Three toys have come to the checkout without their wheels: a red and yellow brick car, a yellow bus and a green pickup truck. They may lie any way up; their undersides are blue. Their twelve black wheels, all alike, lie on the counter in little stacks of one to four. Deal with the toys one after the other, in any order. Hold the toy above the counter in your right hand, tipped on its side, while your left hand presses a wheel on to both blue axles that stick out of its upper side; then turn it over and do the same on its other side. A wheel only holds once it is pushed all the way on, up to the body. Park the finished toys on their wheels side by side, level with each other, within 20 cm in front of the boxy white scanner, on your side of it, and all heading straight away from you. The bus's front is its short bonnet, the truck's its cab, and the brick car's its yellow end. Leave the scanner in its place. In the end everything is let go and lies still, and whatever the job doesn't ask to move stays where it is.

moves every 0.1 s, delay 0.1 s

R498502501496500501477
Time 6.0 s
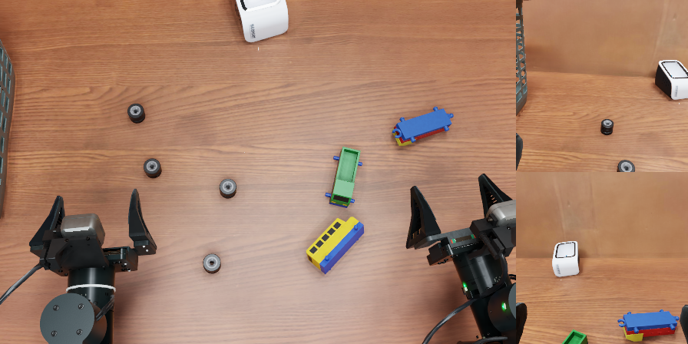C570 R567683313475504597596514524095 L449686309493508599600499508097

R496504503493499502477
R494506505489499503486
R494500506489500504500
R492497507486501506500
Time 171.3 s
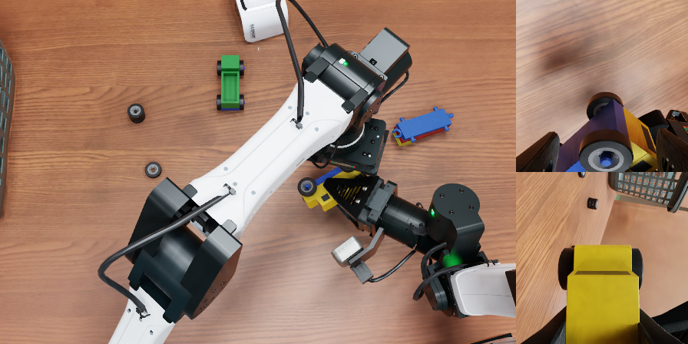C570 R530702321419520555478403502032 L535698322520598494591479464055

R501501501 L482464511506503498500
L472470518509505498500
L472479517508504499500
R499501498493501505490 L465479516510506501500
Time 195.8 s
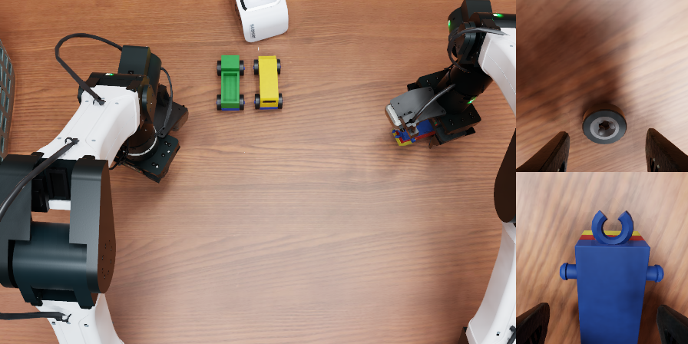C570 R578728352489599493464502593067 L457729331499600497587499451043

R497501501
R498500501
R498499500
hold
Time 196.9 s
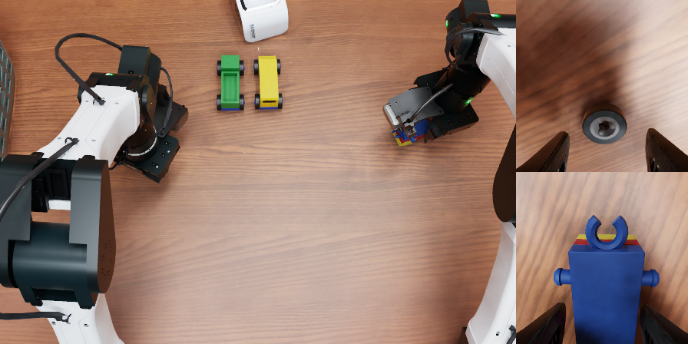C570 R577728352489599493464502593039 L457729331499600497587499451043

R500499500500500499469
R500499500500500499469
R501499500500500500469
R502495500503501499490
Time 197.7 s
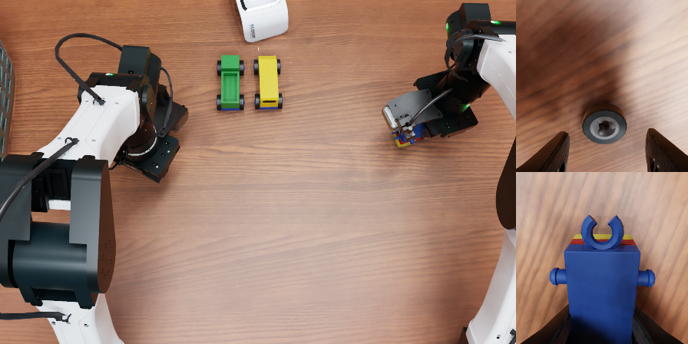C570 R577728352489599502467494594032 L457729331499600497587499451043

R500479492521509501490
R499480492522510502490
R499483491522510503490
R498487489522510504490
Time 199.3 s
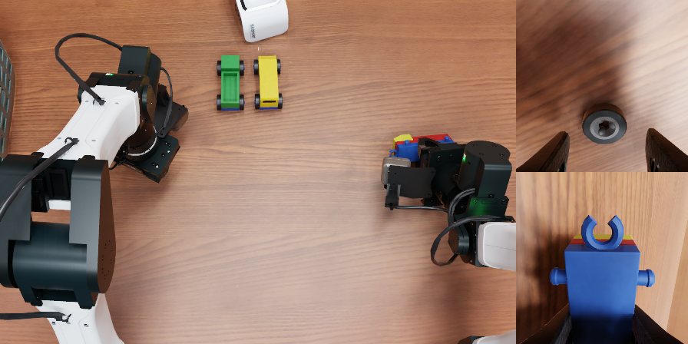C570 R576725342488561578498421561032 L457729331499600497587499451043

R499503499
hold
hold
hold
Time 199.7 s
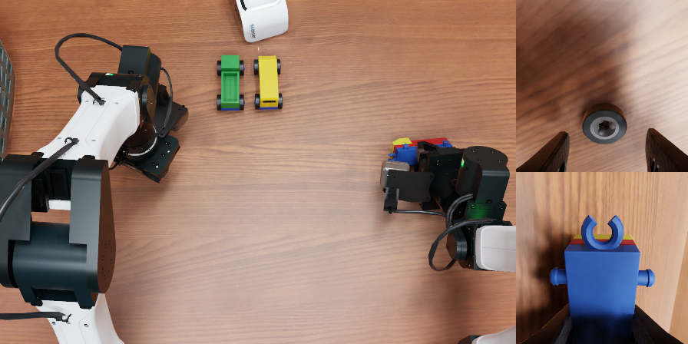C570 R576726342488561578498421561032 L457729331499600497587499451043

R499500500501500501514
R499500499501500501511
R499500499500500501510
hold
hold
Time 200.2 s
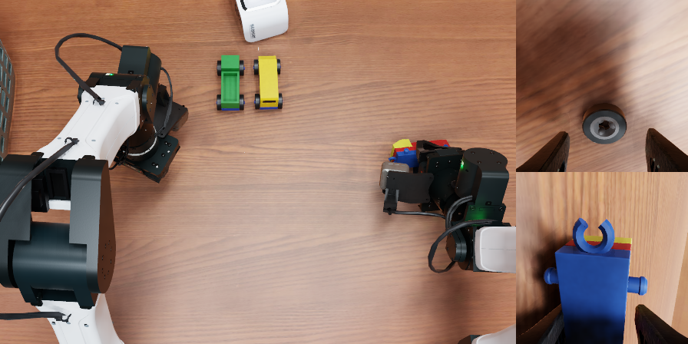C570 R576726342487560579499421561040 L457729331499600497587499451043

hold
R502495495502501500500
R503491490503501500500
R504484484505501499500
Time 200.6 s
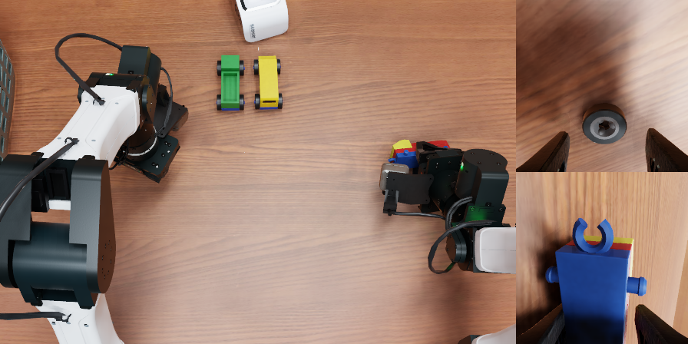C570 R575727339487561578500421561040 L457729331499600497587499451043

R505477483508502499500
R505472484510502499532
R506471486511502499532
R507464499507502499515
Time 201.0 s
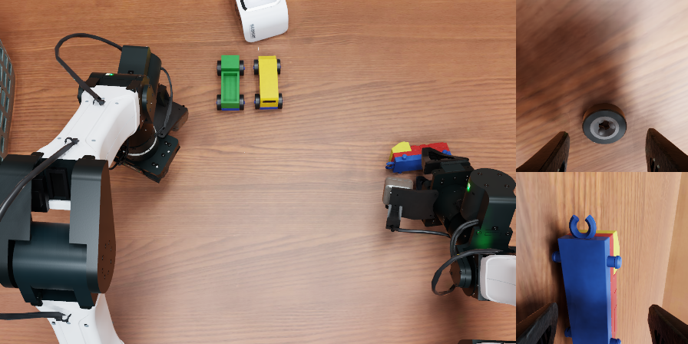C570 R575720334487555583500416555063 L457729331499600497587499451043

R506460509501503498500
R506464516495503498500
R506465522492503497500
R506477519487503496500
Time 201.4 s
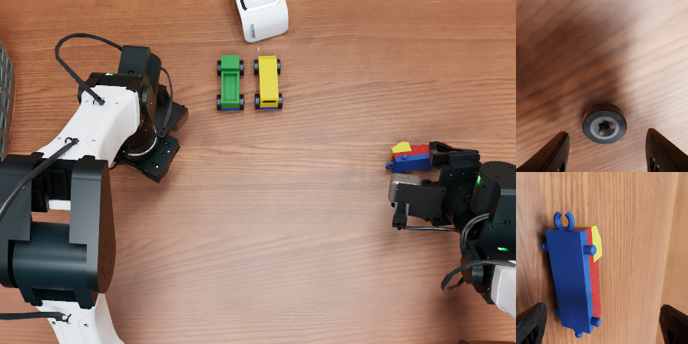C570 R576714333488562578500422562070 L457729331499600497587499451043

R505482518486502496500
R504485518486502496500
R504489516484502495500
R504490515484501495500
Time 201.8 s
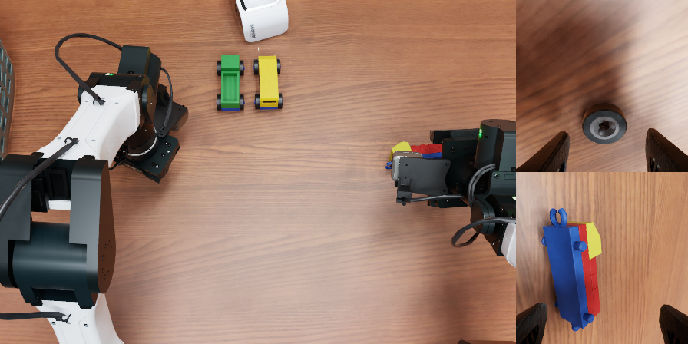C570 R576712335490579561499439579070 L457729331499600497587499451043

R504490516484501495500
R504491516485500494500
R504492516485500494500
R504493516484499494500
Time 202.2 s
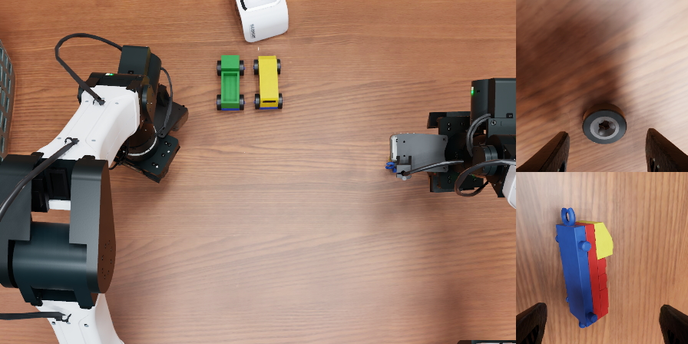C570 R576712337492592540497460592070 L457729331499600497587499451043

R504494516484499494500
R503495516484498494500
R503497515484498493500
R504498514484497493500
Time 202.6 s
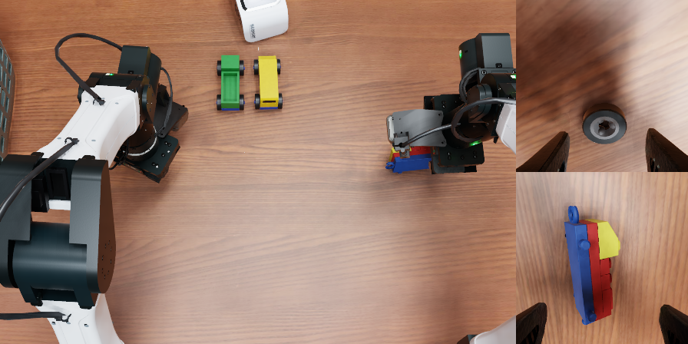C570 R576712339496599513495486599070 L457729331499600497587499451043

R504499514484497493500
R504500514484497494500
R504500514484496494500
R504501512485496494500
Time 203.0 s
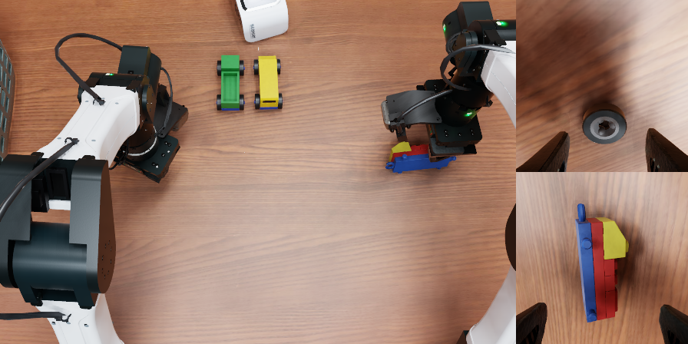C570 R576713340499600492494508600070 L457729331499600497587499451043

R504501512487495494500
R503501511490496495500
R504501510494496496500
R504500507497496496500
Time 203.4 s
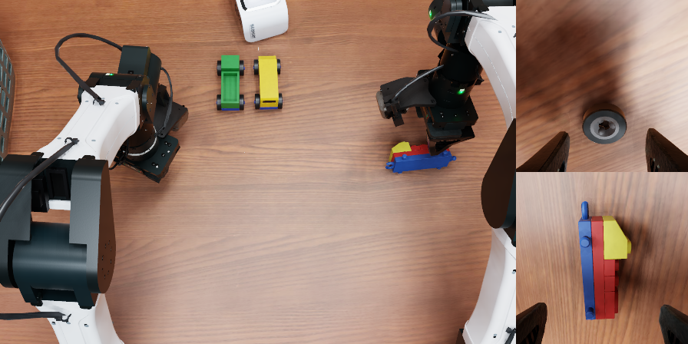C570 R576714343503597475493526596070 L457729331499600497587499451043

R504499504499496497500
R504498503500497497500
R503498503500497498500
R503498503500497498500
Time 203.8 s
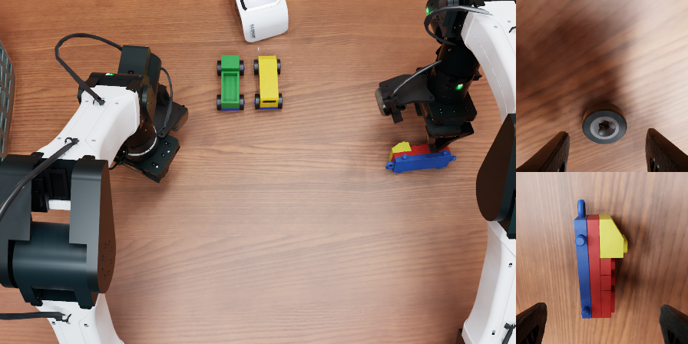C570 R576713343504596474492526596070 L457729331499600497587499451043

R503500502500497498500
R502501500
hold
hold
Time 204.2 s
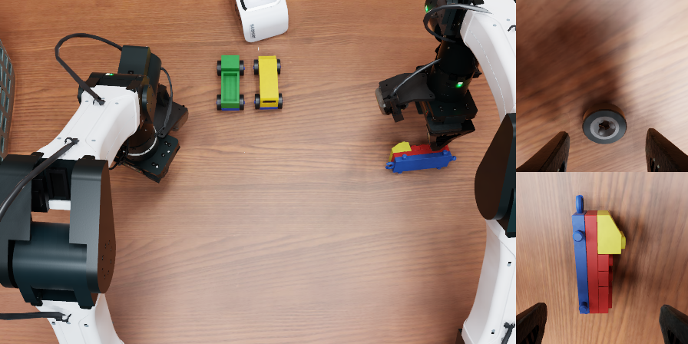C570 R577713344506596474491526596070 L457729331499600497587499451043

hold
hold
R499507498500500500506
R499513495500500500506
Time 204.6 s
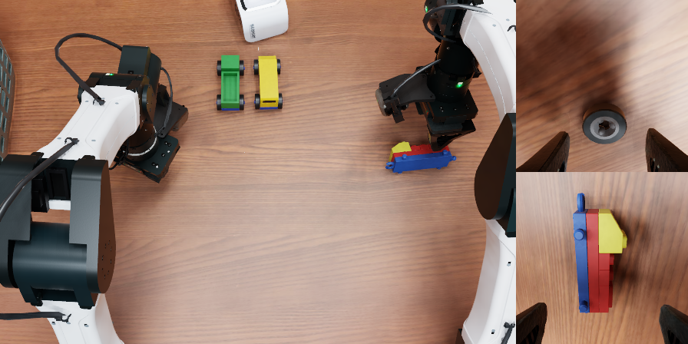C570 R577713344506596474490527596072 L457729331499600497587499451043

R499521491
R500521488
R501516488
R501510491
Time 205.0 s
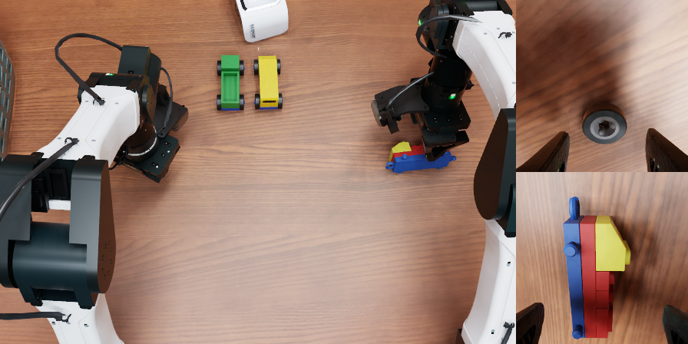C570 R577722341506596472490528595074 L457729331499600497587499451043

R501506493
R500502495503500500490
R500500495503500500490
R500499495503500501493
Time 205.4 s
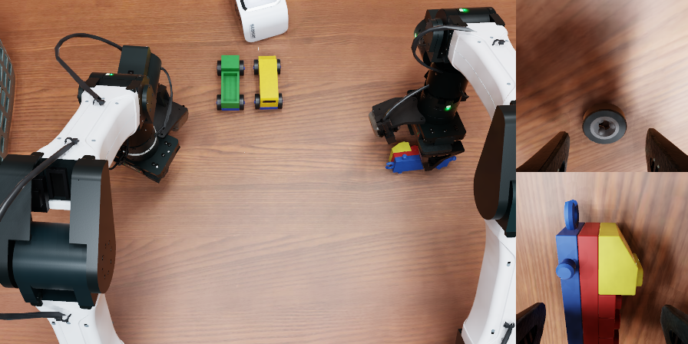C570 R577726340507595471490530595069 L457729331499600497587499451043

R500498496504500501500
R500497497504500501500
R501493498504500500500
R501490500504500500500
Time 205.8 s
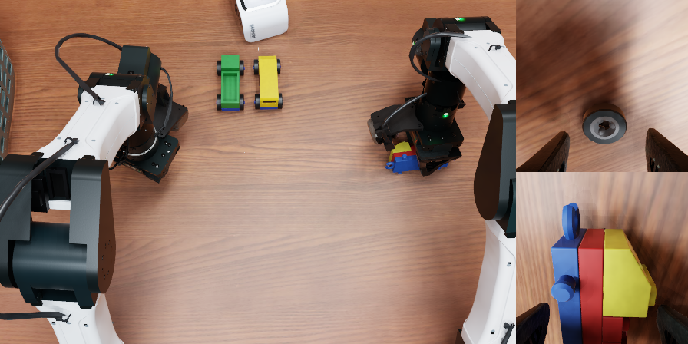C570 R577729338507595471489530595067 L457729331499600497587499451043

R501490500504500500500
R500490500504500500500
R500490500504500500500
R500490500504500500500
R500492501503500500500
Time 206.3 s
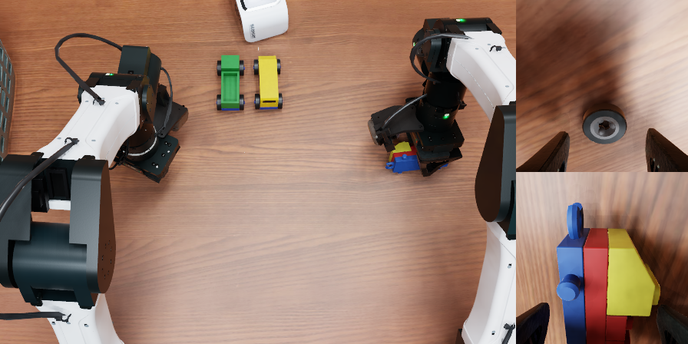C570 R577728338507596472489529595067 L457729331499600497587499451043

R500495501
hold
hold
hold
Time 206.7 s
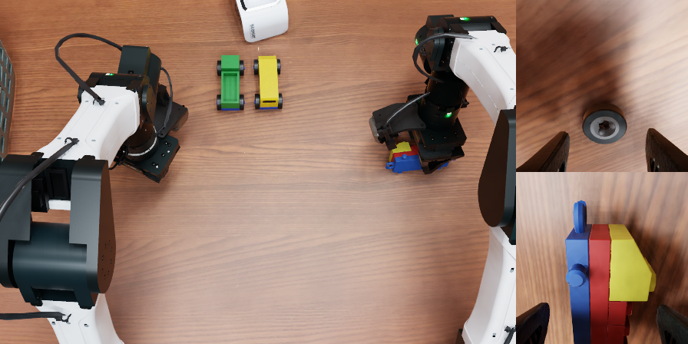C570 R577727338507596474489527596067 L457729331499600497587499451043

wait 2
R500500500500501500460
R500500500500501500460
R500500500500500500460
R500500500500500500471
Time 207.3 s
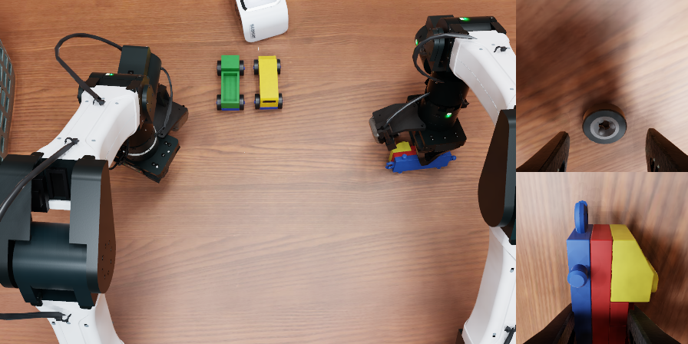C570 R577727338507596474489527596030 L457729331499600497587499451043

R500500500500500500471
R500500500500501500471
R499495500503500500490
R498490501506500500490
R497486501511500499490
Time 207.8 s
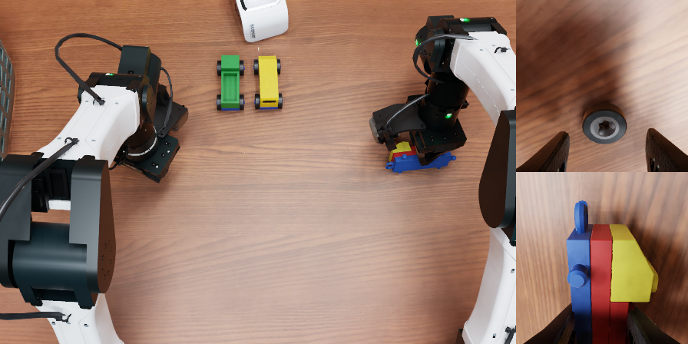C570 R577726338507597475489525596030 L457729331499600497587499451043

R496485502516501499490
R496488501519501499490
R496491499521502499490
R496494497521502499490
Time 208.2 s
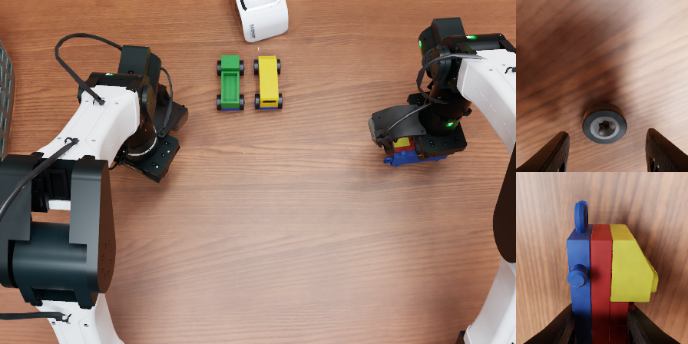C570 R575722340506600501487500599030 L457729331499600497587499451043

R496496495521503499490
R496499496521503500490
R497500495521504501490
R497502495520504501490
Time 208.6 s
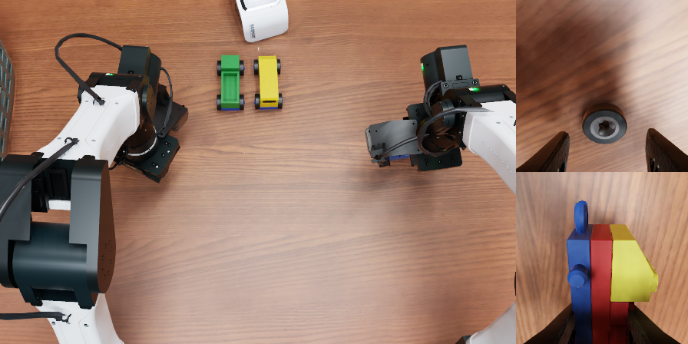C570 R573720341505595530488471595030 L457729331499600497587499451043

R497503495520504502490
R496504496520504503490
R497505495520504503490
R496507495519504504490
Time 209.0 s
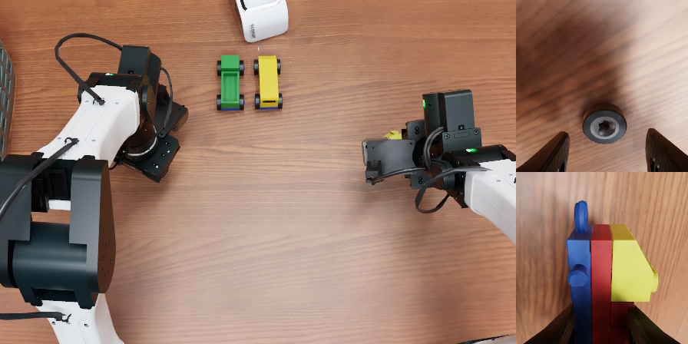C570 R571720341503585553490447584030 L457729331499600497587499451043

R496509494519504505490
R497511494516504505490
R498513494512504504490
R499512496508503503490
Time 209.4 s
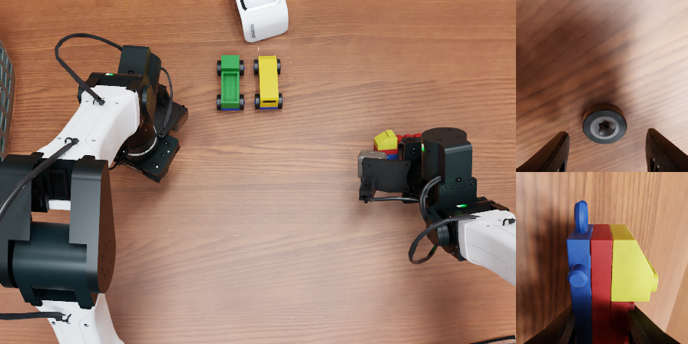C570 R569720341500567574494426567030 L457729331499600497587499451043

R500516496504503503490
R500521495501503502490
R500521495500503502490
R500517496499502501490
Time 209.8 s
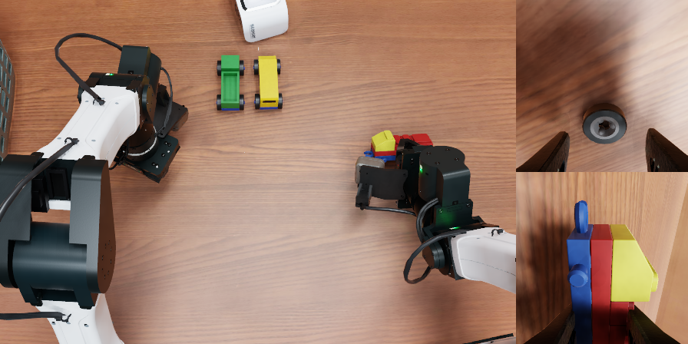C570 R568721341498559581497419559030 L457729331499600497587499451043

R502513497497502501490
R502510498497502501490
R502509499498502501490
R502509499498502501490
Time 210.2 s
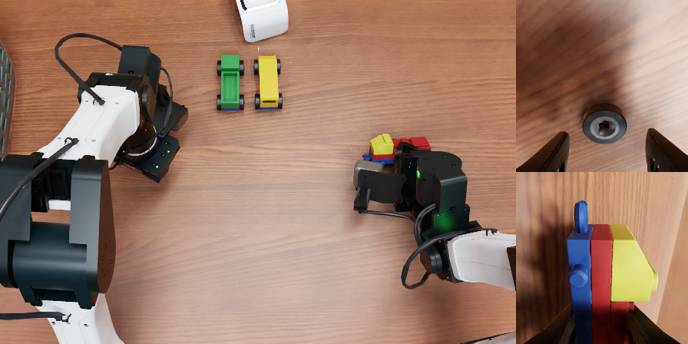C570 R568723341499559581497419559030 L457729331499600497587499451043

R501507499
R501504499
hold
hold
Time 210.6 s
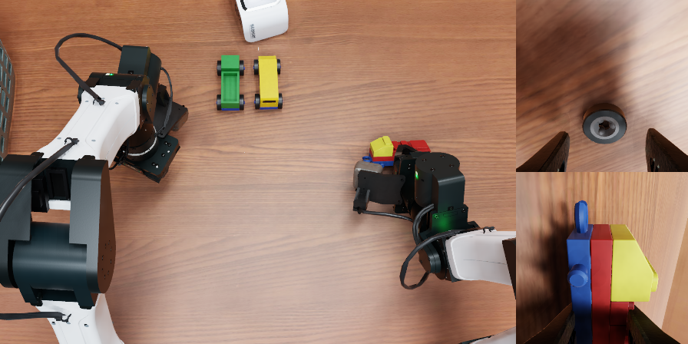C570 R568725340499560580499420560030 L457729331499600497587499451043

hold
hold
R500501500499500500514
R500500500499500500513
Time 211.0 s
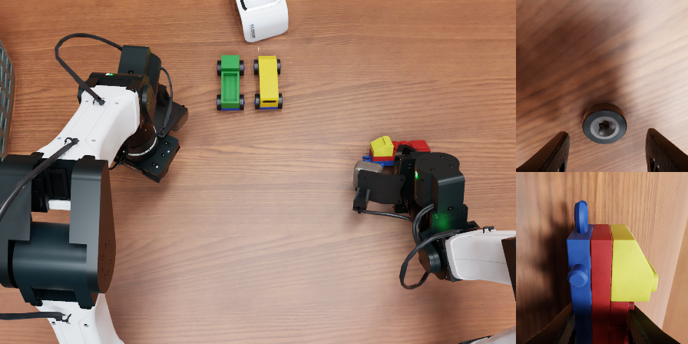C570 R568725340499560580499420560030 L457729331499600497587499451043

R500500500500500500511
hold
hold
hold
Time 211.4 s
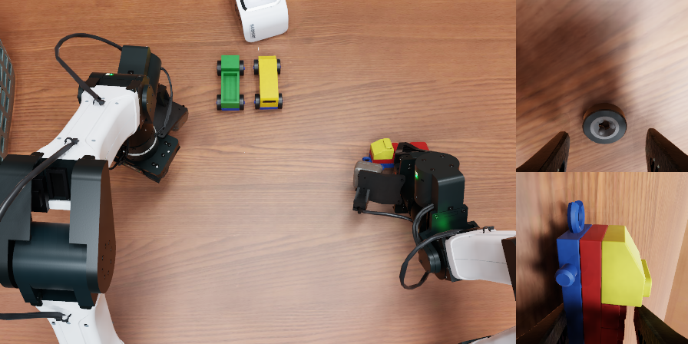C570 R568725340500560580499420560039 L457729331499600497587499451043

R500496495501499500500
R500492489502499500500
R500485483505499501500
R499478481507498502500
R499470484510498502533
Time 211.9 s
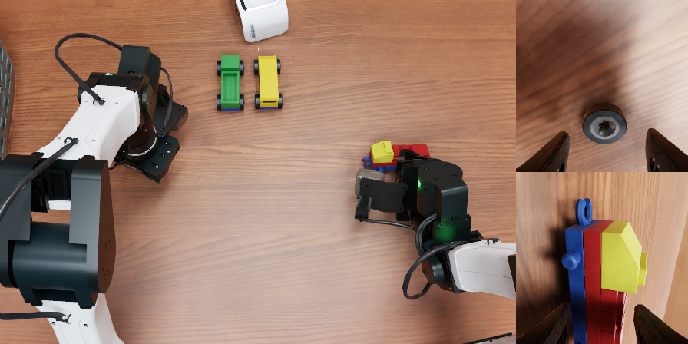C570 R568723336499559581499419559039 L457729331499600497587499451043

R499465488511498503533
R499466498504496501516
R499469506497494500500
R498474513492492500500
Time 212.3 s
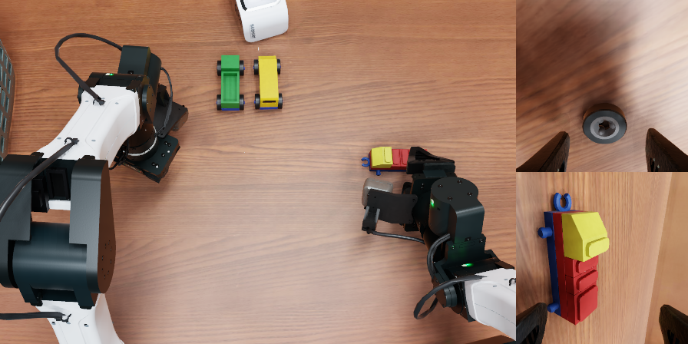C570 R569717331498557582499418557070 L457729331499600497587499451043

R498473519491491501500
R498481515487491501500
R498485513486490502500
R498489513485490504500
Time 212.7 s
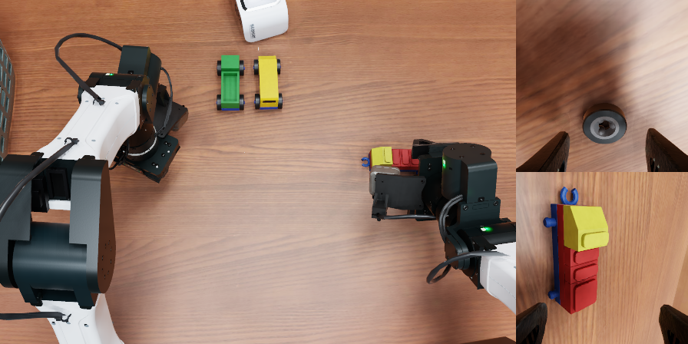C570 R570714333495572569496431572070 L457729331499600497587499451043

R498491512485490505500
R497492512485491507500
R497493512486491508500
R497493512486492509500
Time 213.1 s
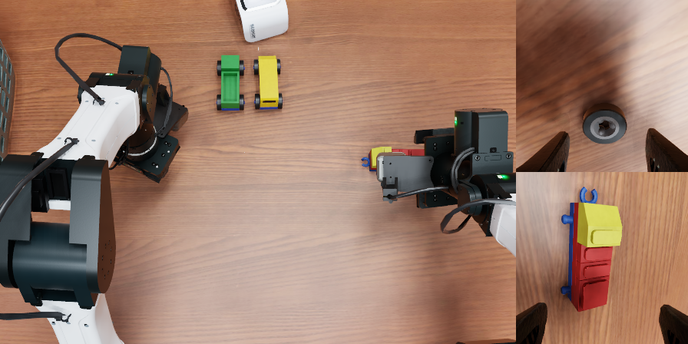C570 R572715334489588547494452588070 L457729331499600497587499451043

R497494512486492510500
R498495512486493512500
R498496513487494513500
R498497512487495514500
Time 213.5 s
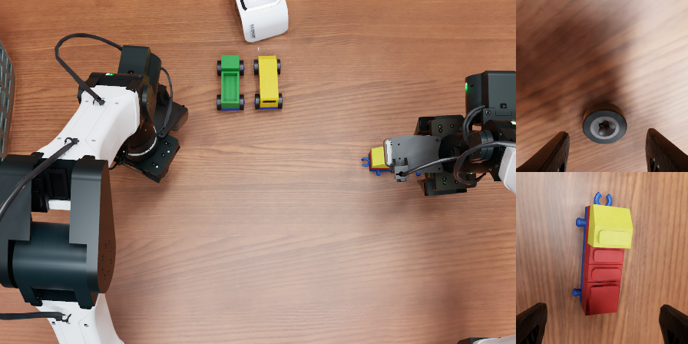C570 R572716334481594528494471595070 L457729331499600497587499451043

R497497512488496515500
R498498512488497516500
R498499512488498517500
R497497511494498514500
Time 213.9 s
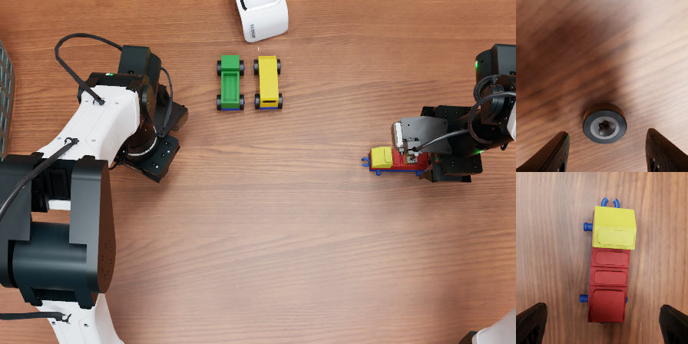C570 R573719335469595505496493600070 L457729331499600497587499451043

R497496511497499513500
R497495508495499514500
R498496509495500513500
R498498509497500512500
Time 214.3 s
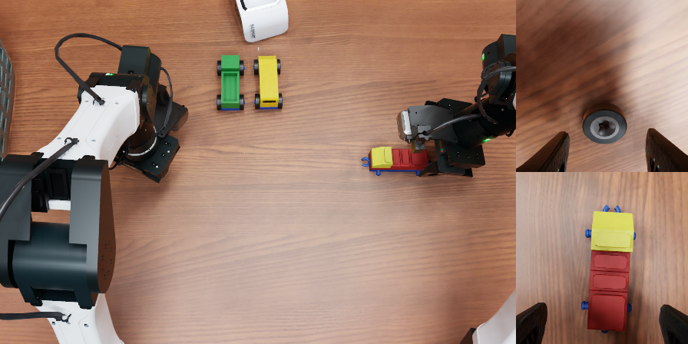C570 R572720336460591496497503600070 L457729331499600497587499451043

R498495508501500509500
R498493508503500507500
R499493507503499505500
R499494506503499505500
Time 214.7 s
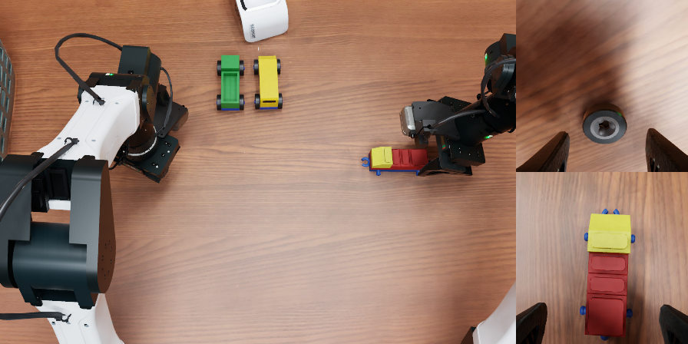C570 R572721337456590495497504600070 L457729331499600497587499451043

R499494506503499504500
R499496504502500504500
R499498503
hold
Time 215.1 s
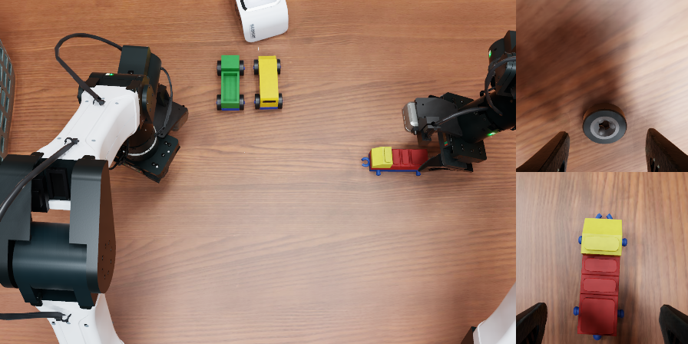C570 R572719338454589497497502600070 L457729331499600497587499451043

hold
hold
hold
hold
